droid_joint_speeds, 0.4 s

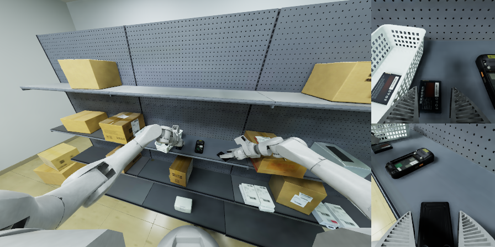R joints -61 -58 -12 -101 39 -45 30, 478 -272 32, 57 43 -69, 60 -80 0, 79. L joints 34 27 38 -94 -71 57 40, 576 69 56, 68 -19 -71, -27 -96 1, 57. Base. Camera -106 26 592, 89 0 -46, 0 -100 0

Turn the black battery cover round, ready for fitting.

[0.01, 0.03, -0.03, 0.04, -0.03, 0.05, 0.00, 0.33, 0.00, 0.00, 0.00, 0.00, 0.00, 0.00, 0.00, 0.52, 0.000, 0.000, 0.000]
